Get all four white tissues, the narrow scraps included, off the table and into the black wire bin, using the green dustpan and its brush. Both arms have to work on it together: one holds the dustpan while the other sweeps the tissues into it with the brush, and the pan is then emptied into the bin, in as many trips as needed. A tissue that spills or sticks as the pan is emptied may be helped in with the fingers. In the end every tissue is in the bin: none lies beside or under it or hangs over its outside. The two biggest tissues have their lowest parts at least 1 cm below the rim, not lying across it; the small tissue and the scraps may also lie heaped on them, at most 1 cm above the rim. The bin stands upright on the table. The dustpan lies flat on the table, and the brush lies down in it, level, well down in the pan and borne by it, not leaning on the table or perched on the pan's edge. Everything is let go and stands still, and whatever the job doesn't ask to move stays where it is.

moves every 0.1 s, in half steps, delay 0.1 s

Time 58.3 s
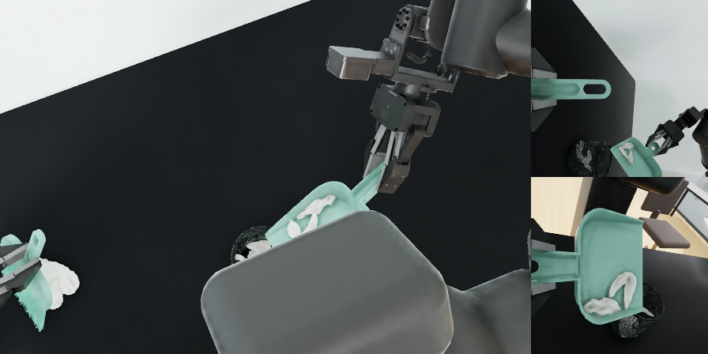C574 R540734315477561424467568565030e619671320 L422746291576525560562500421019e427708193

R482466495516498485490
R484468496516498487490
R484470496514498486490
R483470494513498488490
R483474494512498490490
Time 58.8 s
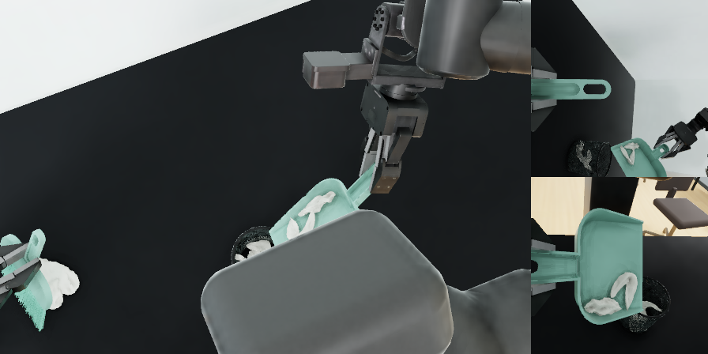C574 R537728313487572432477565573030e614669324 L422745291576525560562500421019e427708193

R485476494512498490490
R485476494511498489490
R483476494511498489490
R488486498508498495490
R494494500
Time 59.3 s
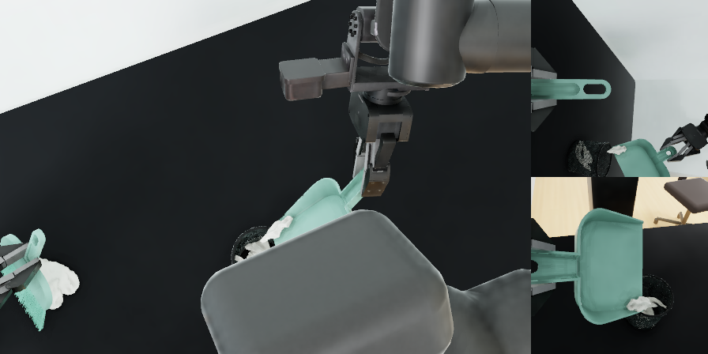C574 R534723311495578437483561577030e607669329 L422745291576525560562500421019e427708193

hold
R499498502
hold
hold
hold
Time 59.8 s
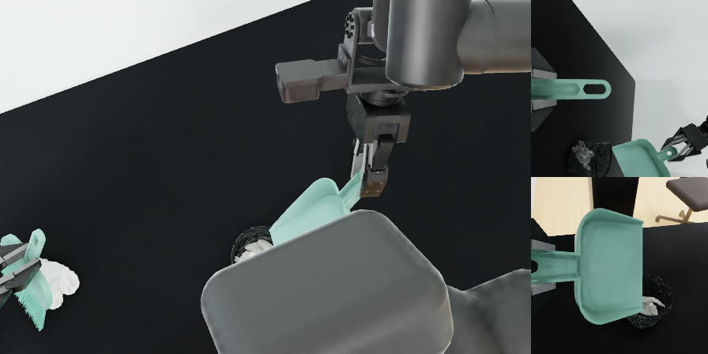C574 R534723311495578438482560578030e606669329 L422745291576525560562500421019e427708193

hold
hold
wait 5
R475512514502498507490
R453526529504498512490
R447532531506498513490
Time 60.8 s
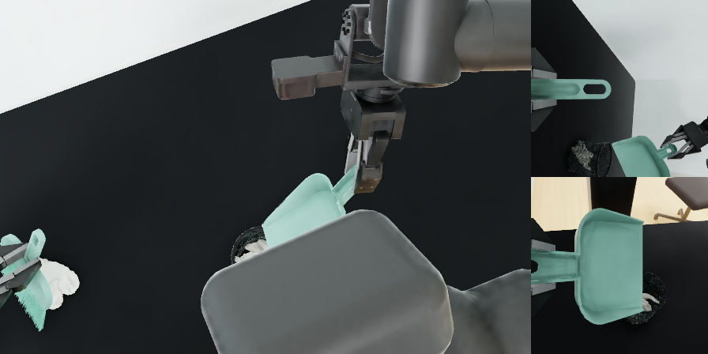C574 R531724313493579440479558579030e605669330 L422745291576525560562500421019e427708193

R448534530506496513490
R444536528505494515490
R447536527504496512490e472508511
R447538521506496513490e473510509
R444538519507496515490
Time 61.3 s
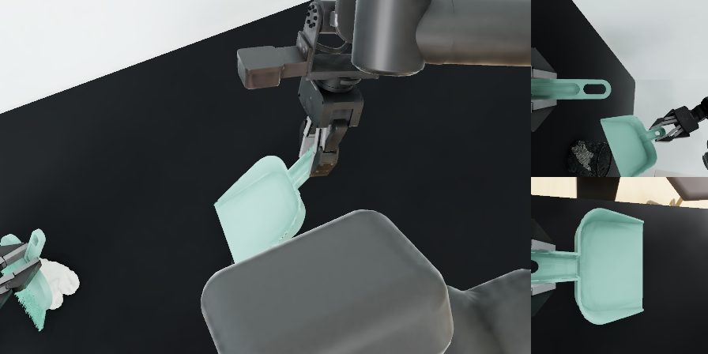C574 R515733322483582445468549581030e597674332 L422745291576525560562500421019e427708193

R446538512505496515490
R447542504505494515490
R444544500506494517490
R446544495506494517490
R446544495506496517490
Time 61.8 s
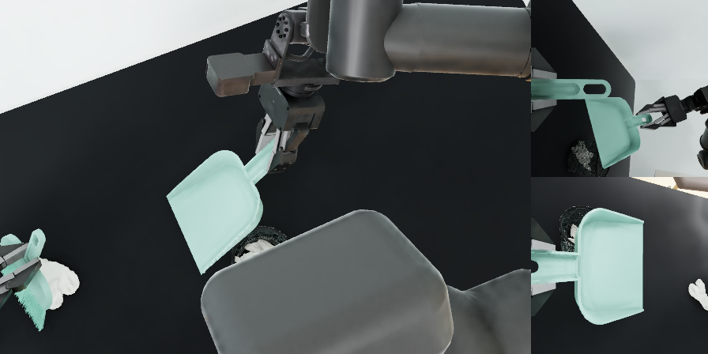C574 R500742324473582450457537583030e591680332 L422745291576525560562500421019e427708193

R443546493506494517490
R445546494506494517490
R446546495506494517490
R445548494506494517490
R447546493507494515490
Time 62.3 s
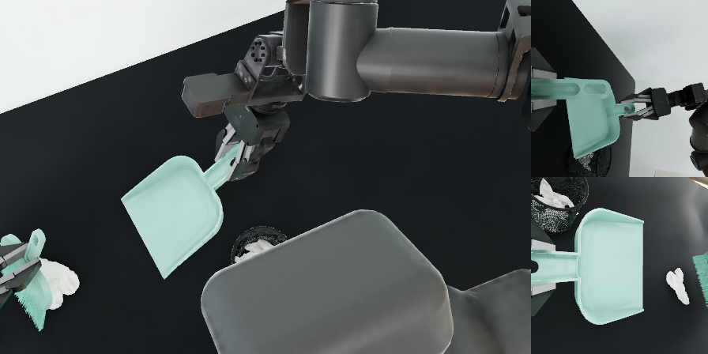C574 R487751324462580454448523582030e586687329 L422745291576525560562500421019e427708193

R447546493507494515490
R445546494506496517490
R450544492505496515490
R471532493503496508490
R476526495503496508490
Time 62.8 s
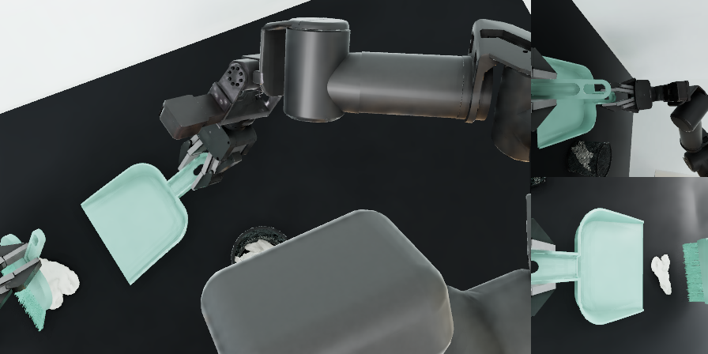C574 R472761323452577457442509581030e578695326 L422745291576525560562500421019e427708193

R475524497503498508490e484522485
R477526493502498507490
R479520494502498507490
R484516498
R488514498501498503490
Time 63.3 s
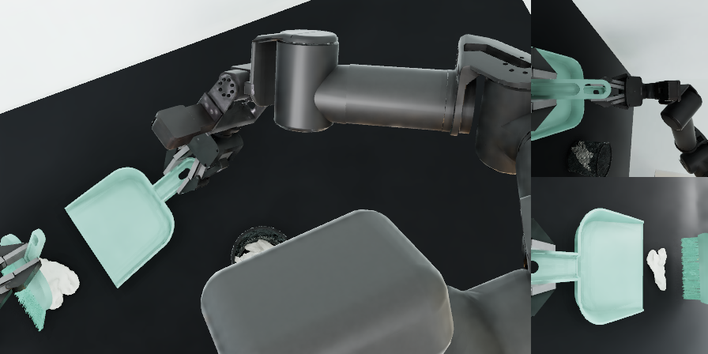C574 R467765323448575459440503580030e574698324 L422745291576525560562500421019e427708193

R491514496500498504490
R493514497
R491514495501500503490
R489512496
R493512495501498503490
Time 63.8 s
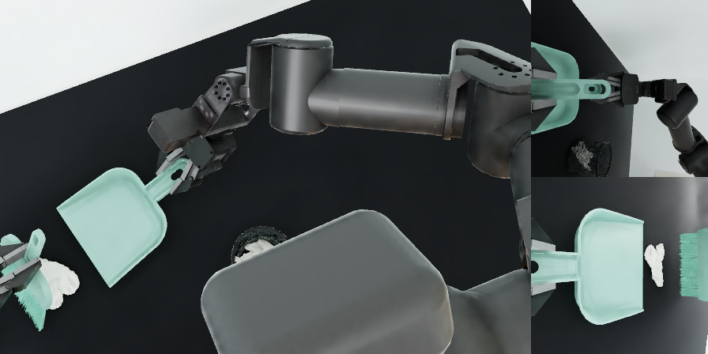C574 R464767323446573459440500580030e572699323 L422745291576525560562500421019e427708193

R497508497
R501506496
R502506494
R502506494
R501504496
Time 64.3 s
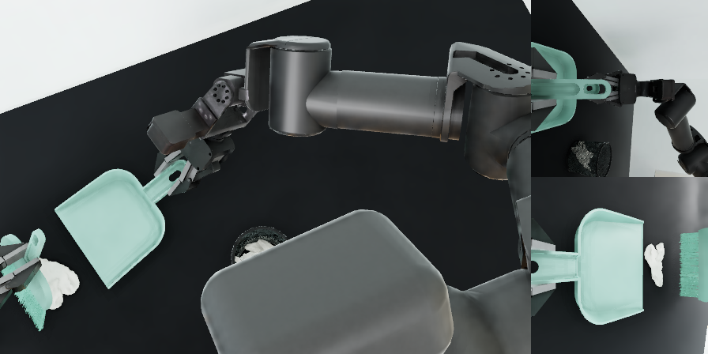C574 R463768323445573459439499579030e572700323 L422745291576525560562500421019e427708193

hold
hold
R492512493 L502516501
R485526488 L504530501503500499490
R488530487 L508536501
R493526491 L507530503
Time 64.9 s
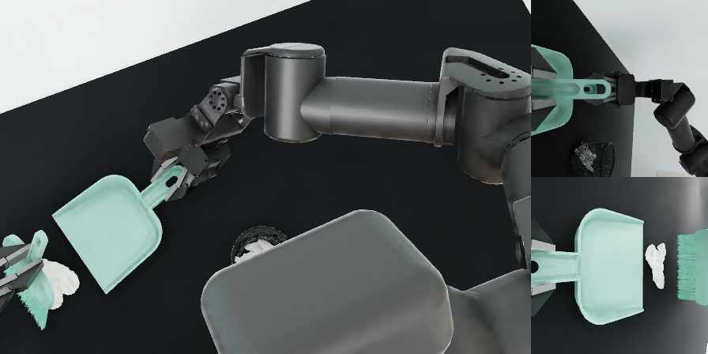C574 R461772321445573459439499579030e569701321 L422750291576524560562501421019e428710195

R495518496 L514520508501500496490
R499512497 L522514515
R500506500 L539506526501500496490
L549500536504500495490
L556496538504502495490
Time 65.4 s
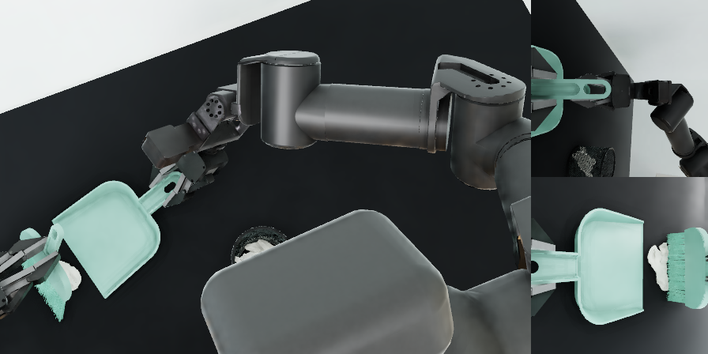C574 R461774320446573459439499579030e568702320 L429752296577520561562501422019e431713198

L553496540502502494490
L549494536
L546496532
L542496529
L541496528
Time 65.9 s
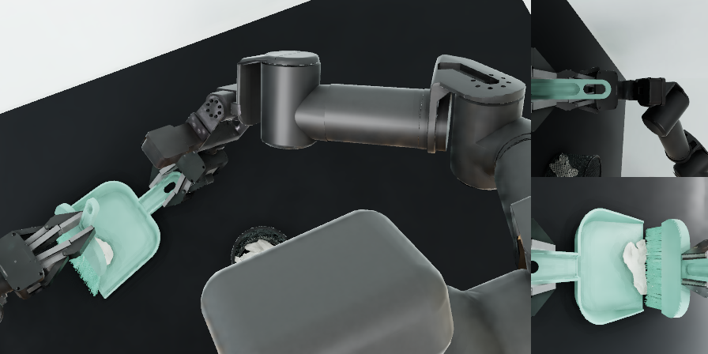C574 R461774320445573459439499579030e568702320 L439751304577518561562500421019e434715200

L529494520
R501502503 L519492512
R505502504496500505490 L494484493
R508500507493500508490 L479480481
R508498507493500506490 L477486481
